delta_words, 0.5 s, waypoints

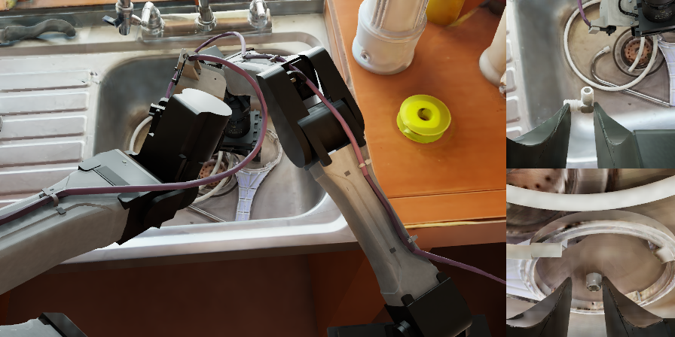R 1 891 555, 0 100 0, 8 0 100, 25. L -119 621 401, -10 54 83, 94 34 -10, 18. Camera 701, 0 87 50, 100 0 0

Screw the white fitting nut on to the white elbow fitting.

R up 2 away 5 tipaway 1 close 1 L down 1 tipnear 1 close 18
